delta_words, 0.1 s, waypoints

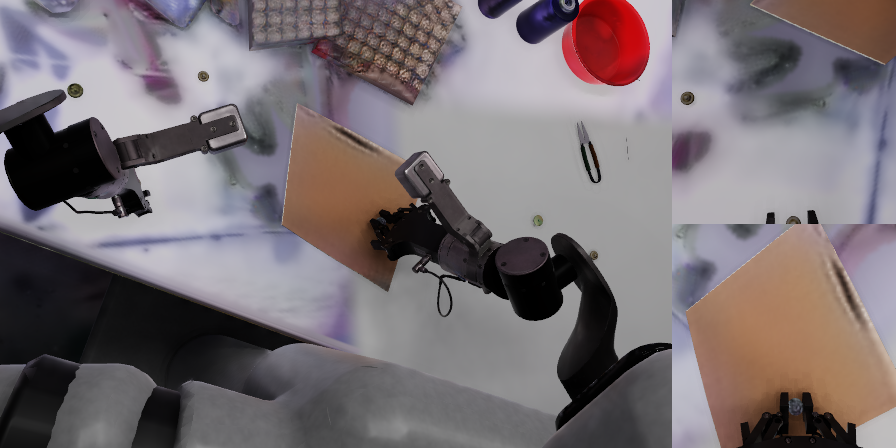R 371 847 108, -32 88 35, 74 0 67, 13. L 33 850 147, 29 95 12, 37 0 -93, 32. Camera 867, 33 94 11, 94 -33 0

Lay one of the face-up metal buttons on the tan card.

R right 0 tipaway 0 close 7 L down 4 near 1 ccw 1 tipright 1 close 1
